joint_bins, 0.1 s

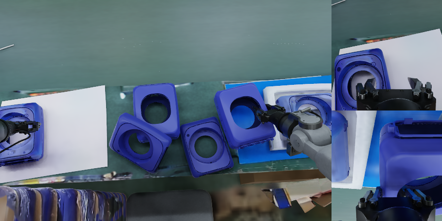R joints -77 -34 18 116 -63 11 -5, 497 -361 94, 61 14 -78, -21 98 0, 34. L joints 83 71 2 -102 -138 17 28, 454 479 160, 37 1 -93, -7 -100 -4, 74. Camera 182 14 1045, 32 -2 -95, -5 -100 0

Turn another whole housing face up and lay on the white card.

130 129 129 126 135 134 137 0 122 130 128 120 135 116 125 214
